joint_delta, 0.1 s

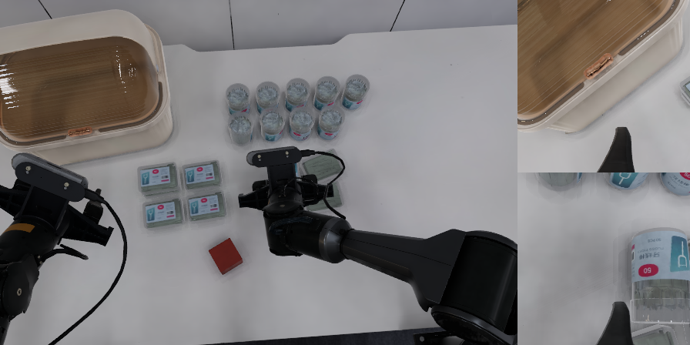R joints 55 115 -67 -53 45 91, 331 -45 98, 56 -10 -82, 0 -99 12, 64. L joints -3 59 -37 -1 25 32, 300 293 259, 73 -3 -68, -39 -84 -37, 65. Camera 85 28 845, 34 -3 -94, -9 -100 0

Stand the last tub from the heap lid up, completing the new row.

R500505507493496506500 L500500500500500500501
